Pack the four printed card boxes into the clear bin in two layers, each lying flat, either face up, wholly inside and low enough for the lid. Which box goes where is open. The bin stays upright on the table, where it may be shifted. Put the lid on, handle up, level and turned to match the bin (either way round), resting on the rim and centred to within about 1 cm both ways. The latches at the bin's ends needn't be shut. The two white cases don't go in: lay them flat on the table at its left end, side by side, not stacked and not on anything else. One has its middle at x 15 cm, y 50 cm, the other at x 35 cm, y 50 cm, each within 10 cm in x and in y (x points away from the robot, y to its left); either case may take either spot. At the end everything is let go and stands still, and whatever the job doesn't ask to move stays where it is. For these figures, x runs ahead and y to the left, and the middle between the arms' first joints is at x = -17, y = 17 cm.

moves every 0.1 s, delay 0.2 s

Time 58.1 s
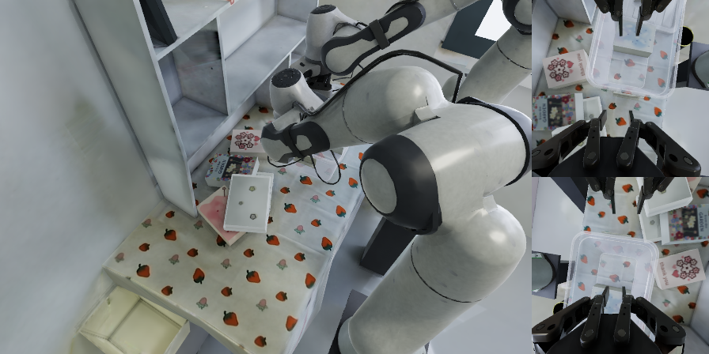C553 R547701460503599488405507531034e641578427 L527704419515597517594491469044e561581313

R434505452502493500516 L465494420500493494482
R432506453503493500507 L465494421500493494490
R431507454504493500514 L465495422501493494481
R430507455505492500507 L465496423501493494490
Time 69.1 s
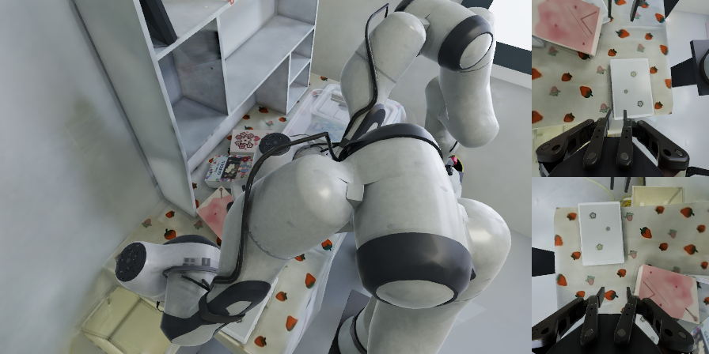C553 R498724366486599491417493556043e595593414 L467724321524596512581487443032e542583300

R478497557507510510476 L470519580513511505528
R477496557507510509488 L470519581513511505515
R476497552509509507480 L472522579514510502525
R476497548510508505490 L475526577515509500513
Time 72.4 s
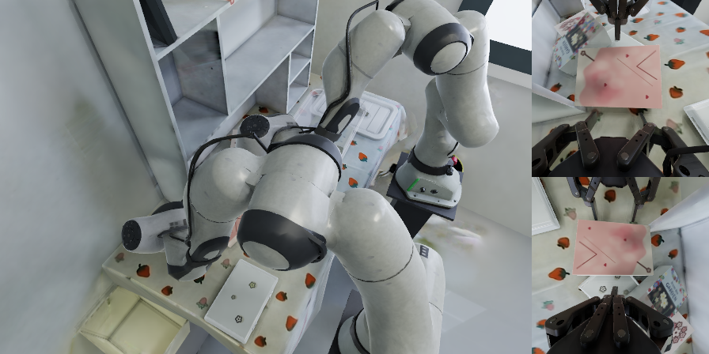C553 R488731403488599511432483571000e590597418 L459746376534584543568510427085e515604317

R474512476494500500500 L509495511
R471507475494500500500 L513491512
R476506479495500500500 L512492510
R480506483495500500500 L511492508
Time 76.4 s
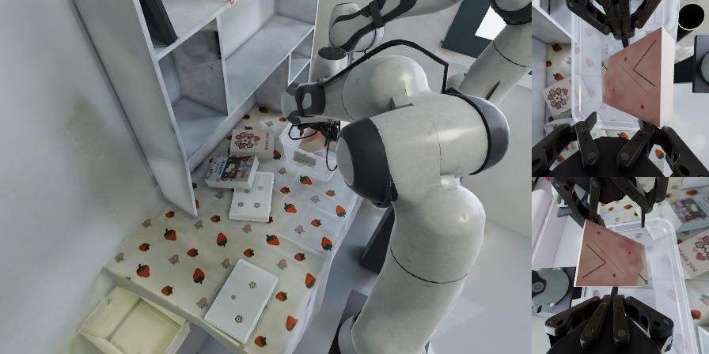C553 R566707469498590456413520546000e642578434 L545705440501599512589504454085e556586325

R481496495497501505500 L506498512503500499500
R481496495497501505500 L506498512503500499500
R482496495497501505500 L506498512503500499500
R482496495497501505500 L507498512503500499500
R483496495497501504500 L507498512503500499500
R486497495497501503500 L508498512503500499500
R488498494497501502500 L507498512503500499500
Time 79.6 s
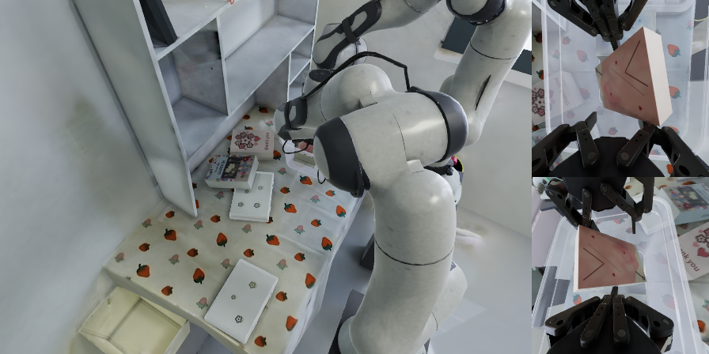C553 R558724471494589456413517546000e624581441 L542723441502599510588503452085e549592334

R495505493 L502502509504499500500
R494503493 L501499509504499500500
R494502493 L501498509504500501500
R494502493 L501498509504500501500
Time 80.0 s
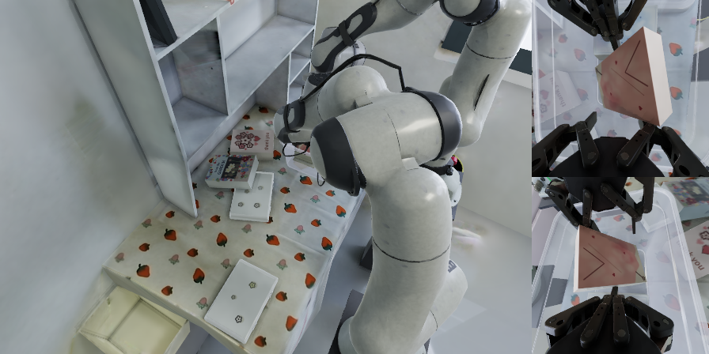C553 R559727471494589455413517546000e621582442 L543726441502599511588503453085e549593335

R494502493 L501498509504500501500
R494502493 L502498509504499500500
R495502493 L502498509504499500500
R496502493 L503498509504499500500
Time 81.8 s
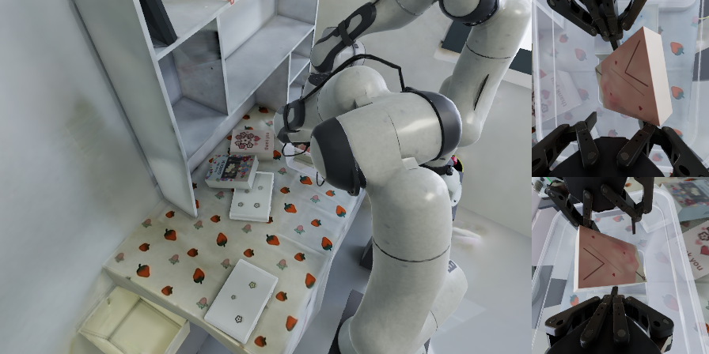C553 R558727471493589455413517546000e621582442 L542726441501599511588505452085e549593336

R502503480497500499500 L500486518509499508500
R506507478497500499500 L505492515508499505500
R509511477497500499500 L510499513507499502500
R511513476497500499500 L512504511506499501500
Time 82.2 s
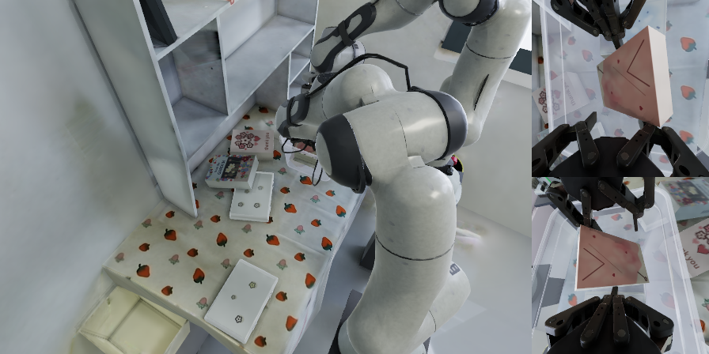C553 R558727472493590457413515547000e621582442 L540725443492599513587513452085e551593336

R510514477497499499500 L511507511506499500500
R508513479497499499500 L510510512505499500500
R505513481 L509513512505499500500
R503513483 L508514512505499500500
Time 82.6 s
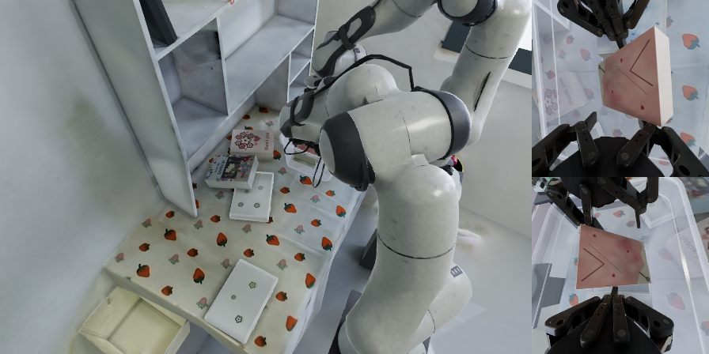C553 R561730471494590457413516547000e620582442 L541727442489599513586516452085e552593337

R501513485499500499500 L507513513505499499500
R499512487 L506512513505499499500
R498511488500500499500 L505510513504499499500
R498510490 L504509513504499500500
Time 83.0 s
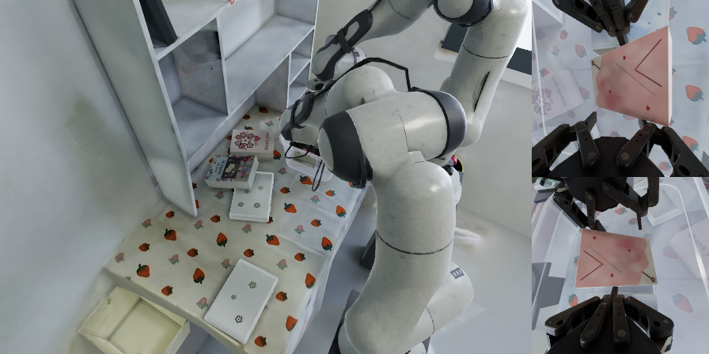C553 R562733470494590456413517546000e618583442 L542732441489599512587516453085e552595339

R498508491 L504504514504500500500
R498506491 L504500515505500500500
R498504491 L503497515505500500500
R497503491 L502496515505500500500
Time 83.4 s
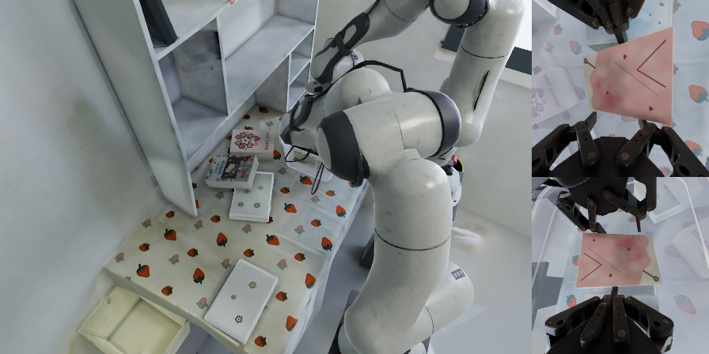C553 R562735469495590457413518546000e617583443 L542736440488599511587516453085e552596341

R499502494 L501498513505500500500
R501502497 L500500510504500500500
R502502500 L500500507504500499500
R504501503 L499499505504500499500
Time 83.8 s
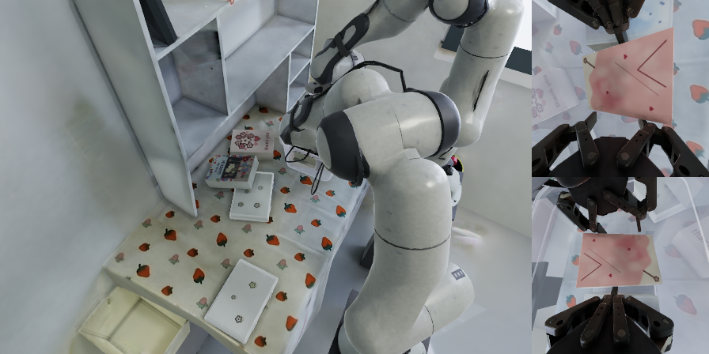C553 R562735469495590457413518547000e616583443 L542736440488599512587516453085e552597342

R505501506 L499499502504500499500
R507501508 L498498499504500500500
R506501507 L498498497503500500500
R506501506 L499498496
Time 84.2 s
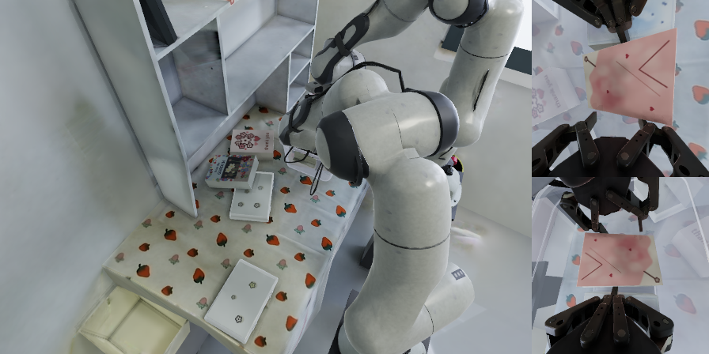C553 R562735470495590457413517546000e616583443 L541737441488598513587516453085e552597342

R505501506 L500498495
R505501506 L500498495
R505501506 L500498495
R505501506 L500498495
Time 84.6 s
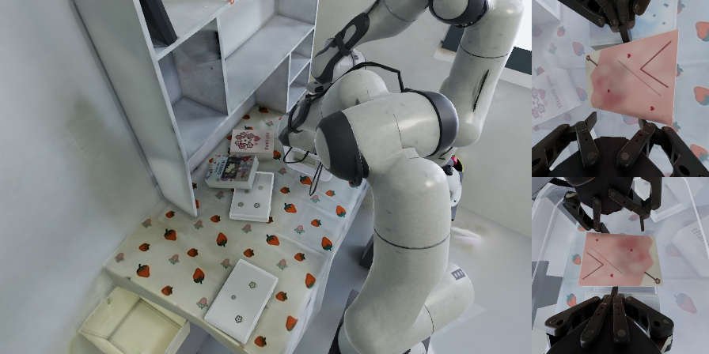C553 R563735470495590457413517546000e616583443 L541737441488598514587517454085e552597342

R504501506 L500497495
R502501506 L499497495
R501501506 L498497494
R500501505 L498497494
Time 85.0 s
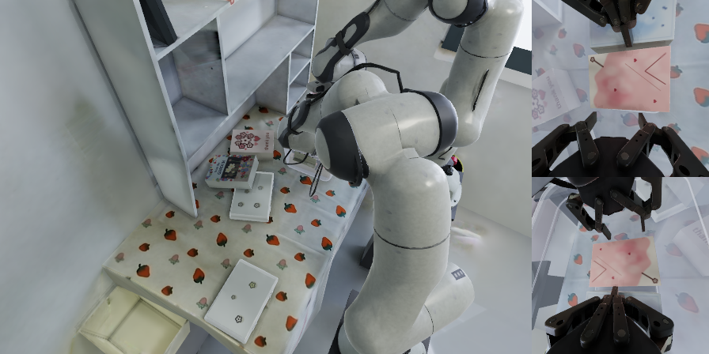C553 R564735470495590456413518546000e617583443 L541737442489598516587517454085e552597342

R499501504 L498498494
R500501503 L499498496
R500501502 L499499497
hold
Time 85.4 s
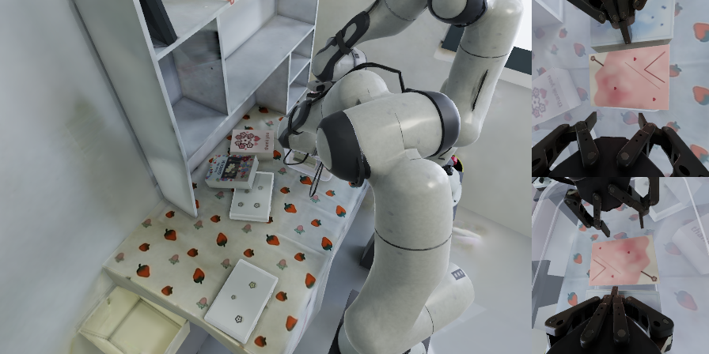C553 R564735471495590456413518547000e617583444 L541736441489598516587518454085e552596341

hold
hold
hold
hold
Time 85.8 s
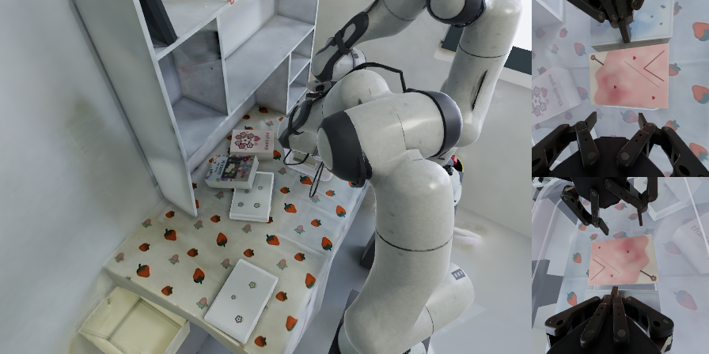C553 R563736472495590456413518547000e616584444 L541736440488598516587518454085e552596340

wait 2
R500485501 L501487501499500499500
R499471501 L502473502
R498449501 L504453503498500497500
R495430499 L505436505499501496500
R494417497501502502500 L506426506499501495500
R495412495501503503500 L506424505499501495500
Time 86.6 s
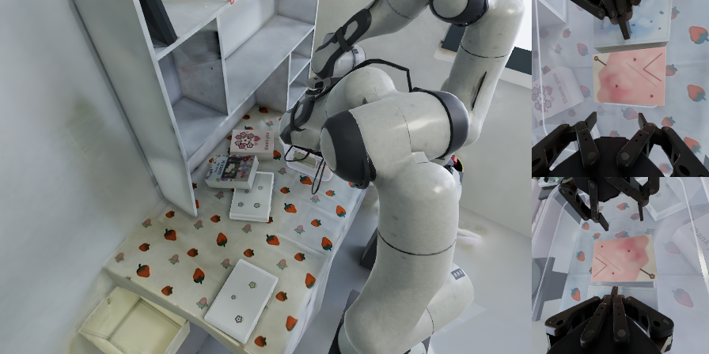C553 R564731474498590456413520544000e619583443 L541730440488598514587517454085e554593337

R487417485503500505500 L499430494501501494500
R479424476506496506500 L491437484502500492500
R460448459511490508500 L473459462506498491494
R445469444515485509500 L459478443509497490494
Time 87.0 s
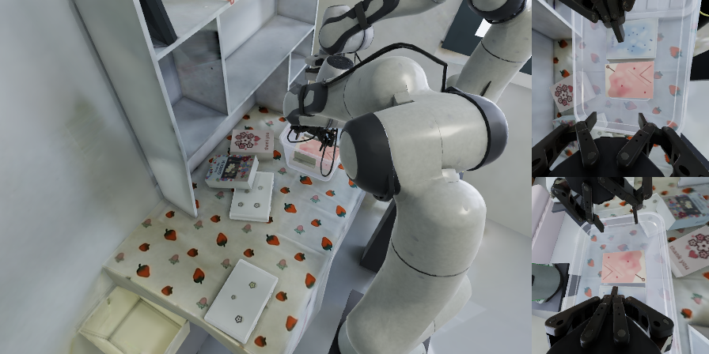C553 R560708474497590457412517544000e634579437 L541708440491599513588513455085e558586326

R434486434517481510500 L449493428511496491490
R430497431519480511500 L444499422513495492495
R430501434520480512500 L443500423515494494491
R430503439521480512500 L444499426516493494495
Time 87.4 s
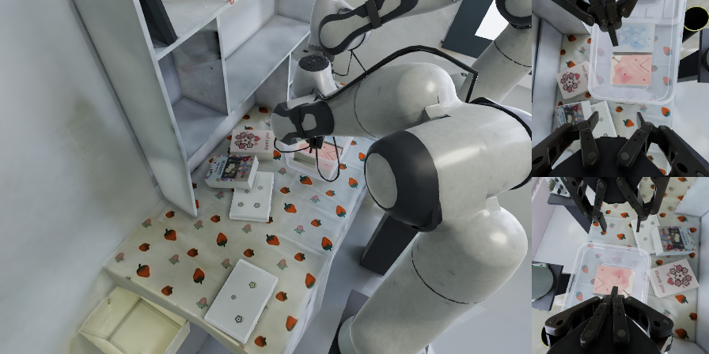C553 R544697460494595469405504530000e641578431 L530700425502598518591506459076e563581313

R433509453521479513500 L450501439517492495490
R434512465522478513500 L454505451517492495494
R434516477522478513500 L458510463518491495489
R435518482522478513500 L459514470518491495495
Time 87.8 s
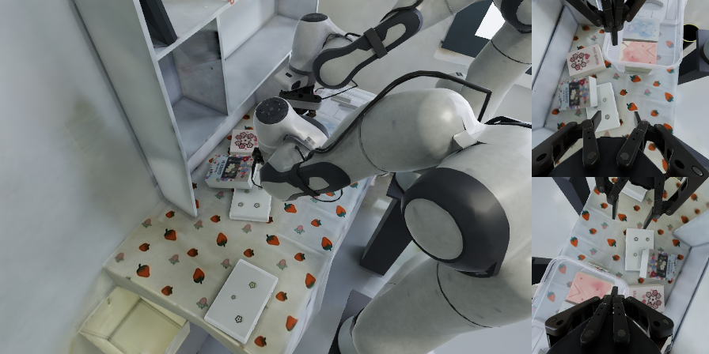C553 R524697443487598488401488505000e636578428 L513702403510594532594502466067e568578301

R436527489520481511500 L458523483516491496491
R437534494518483511500 L456533493514492497500
R447541503511489508500 L460543510509494499500
R457545510505494505500 L463551524504496500500
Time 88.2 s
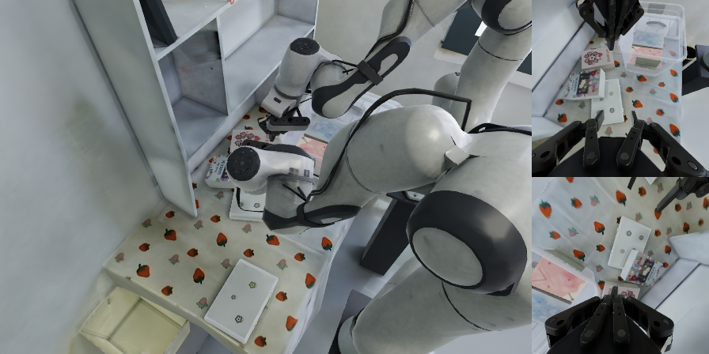C553 R508703440476597509405479477000e624580428 L503705393513586549597499475057e565578299

R466545518501498503500 L465554535
R470543523 L466555542
R473538522499501503500 L468553542
R475535519499501503500 L470550539500499503500
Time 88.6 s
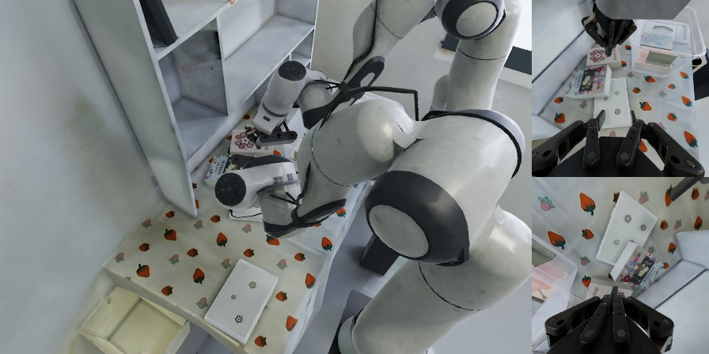C553 R498716444473595514408478468000e608585431 L497716396514583554597498478055e555581308

R480523509499500503500 L475537529500499503500
R484511502499500503500 L480525519500499503500
R488502496499499503500 L484514511500498503500
R491496493499499503500 L487507507501498503500
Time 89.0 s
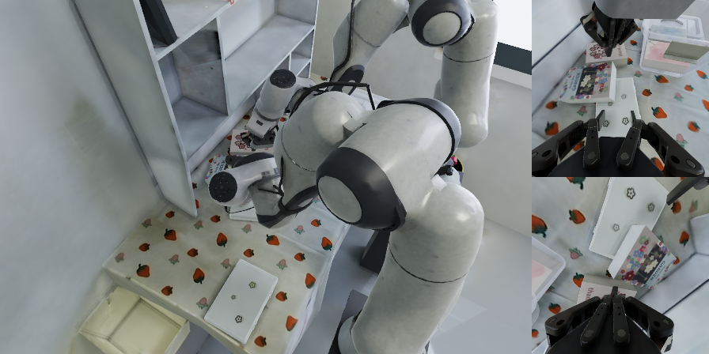C553 R493727452473595514407478469000e598591434 L493727405515583554597497477055e545587320

R493494493499499503500 L489504505501498504500
R494495493499499503500 L490504504501498503500
R496496493 L492505504500499503500
R498497495 L495506503
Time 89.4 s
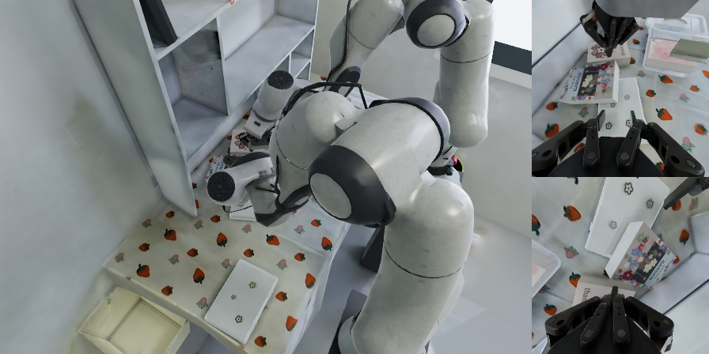C553 R491728452472595514408477469000e596592434 L491728407514583554598498478055e543588323

R500498497 L497505502
R501499499 L498504501
R502499500 L499502501
R502499501
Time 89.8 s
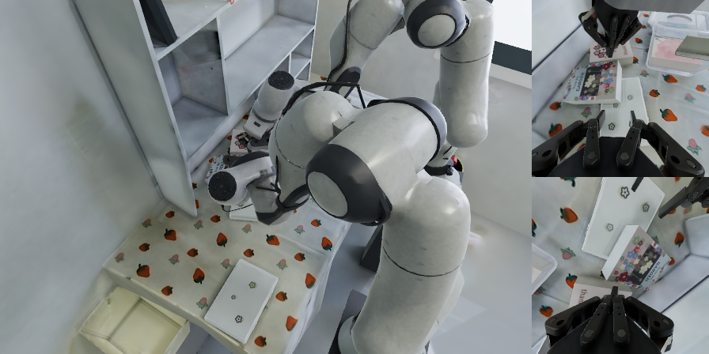C553 R490727450470595513408476468000e596592434 L489730407512583554598500479055e543589324

R502499500
R502499499 L501498499
R502499499 L501498499
R502499499 L501498499
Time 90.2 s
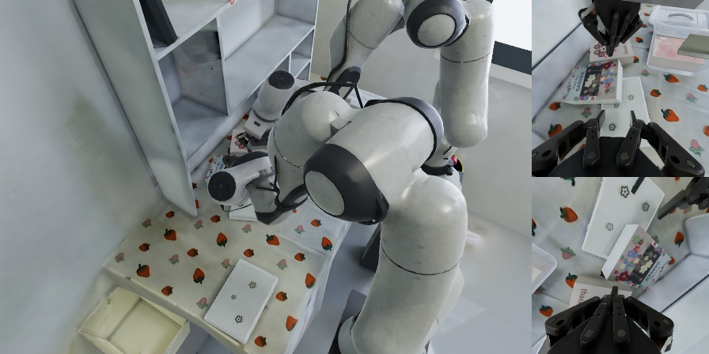C553 R490727451470595513408476468000e596592435 L489730408512583554598500478055e542589324

R502499499 L501498499
R502499500 L501498499
R502499500 L501498499
R502499500 L501498499
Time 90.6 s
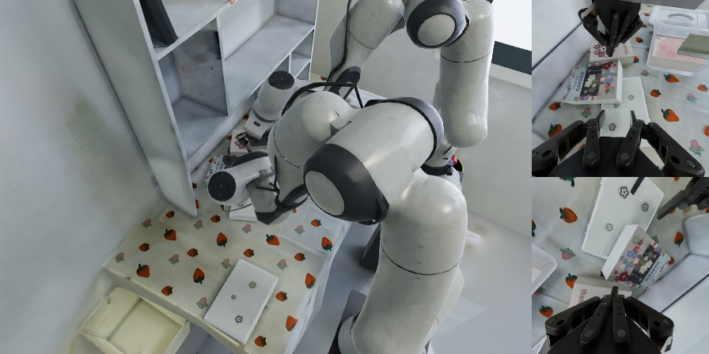C553 R490727450470595513408476469000e596592435 L489730408512583554598500479055e542590325

R501508503 L499507502
R499517506500501500500 L497516504
R497525508 L495525508
R494533510500502500500 L493533511500501500500
R492530504 L494530516
R490525498 L495523519
R487515491 L497514521
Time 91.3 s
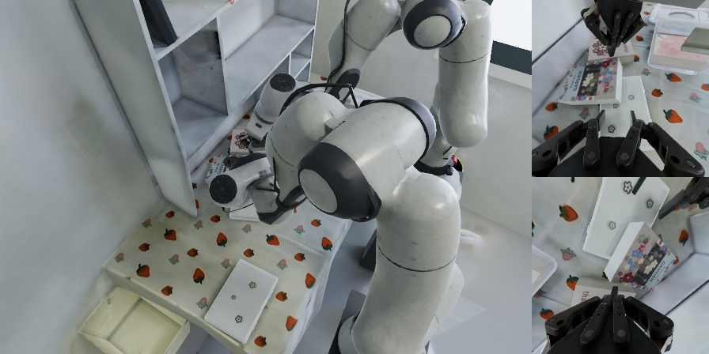C553 R492731452471595513408475470000e595593435 L489734409512583555598501478055e540591327

R484508487 L498506522
R490505480 L503503506500501500500
R498505475502501500500 L508503491
R507506463502502500500 L516502476500502499500
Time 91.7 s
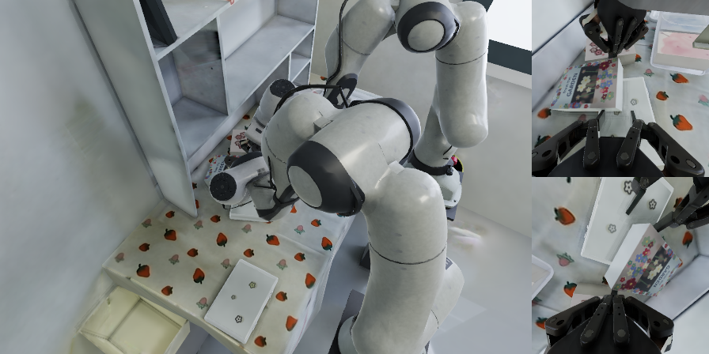C553 R492734450471595513408475471000e592595434 L489738414512583554597501477055e537595330

R515505451501503500500 L524501464500504498500
R522504443500503500500 L531499456500505498500
R527500441500503500500 L536494454501506498500
R530497444500503501500 L542491457502507498500
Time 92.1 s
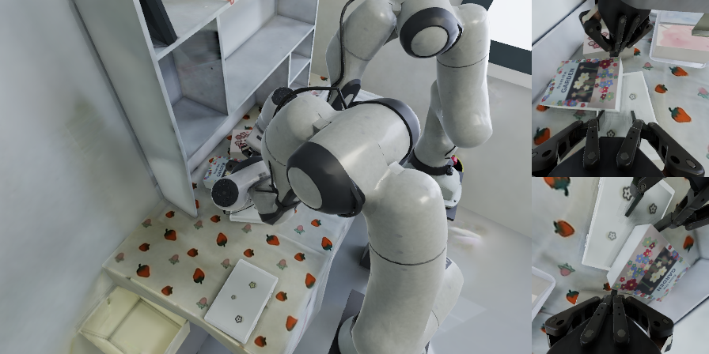C553 R494736443471595515406476474000e593594430 L490741407511584553597502476055e538594329

R533495448500503501500 L546490460503507497500
R536495450500503501500 L548489462503507497500
R536495452499503501500 L549489464503507496500
R533495456500503501500 L546489468504507496500
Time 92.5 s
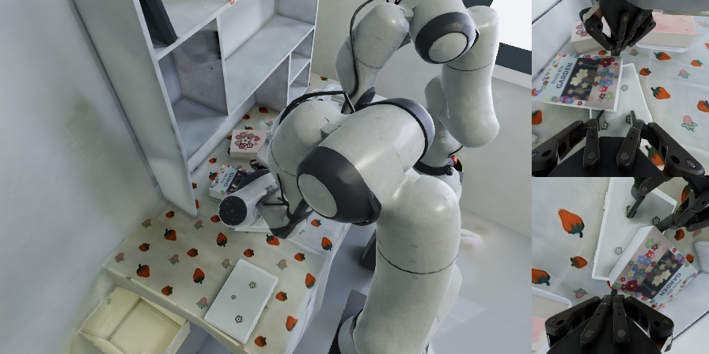C553 R503737429472595517405476478000e596592422 L497742393513585551596502473055e540590324

R530495460 L543489472504506497500
R518495472 L534489484504505497500
R509494483 L525489494504504497500
R502495497 L516489495505503497500
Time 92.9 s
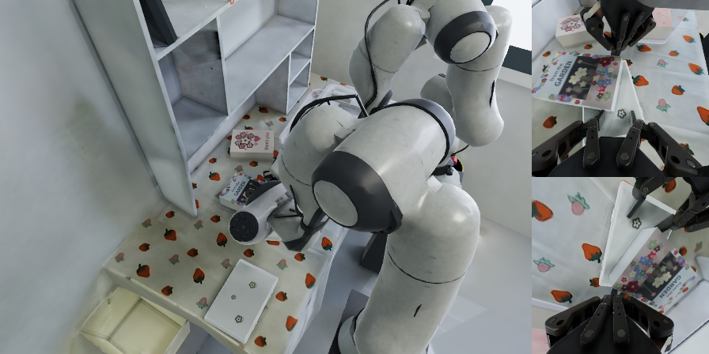C553 R513737417473595517405476482000e601589418 L505742382515586549595501468055e544587319

R500495506 L510490492505502497500
R498489512 L504484490504502497500
R497482515 L498478487504501498500
R490475517496504500500 L490471491501501499500
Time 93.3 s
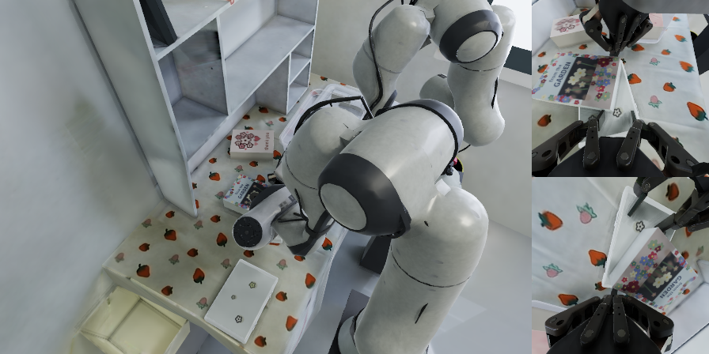C553 R516738416473595517405476482000e603588417 L508742380517585550594501467055e546585317

R485470518493506499500 L485466495499501499500
R483475517487511497500 L481471501496500500511
R483482515484515495500 L479477506495500500511
R483490512482517493500 L476486509494499501517
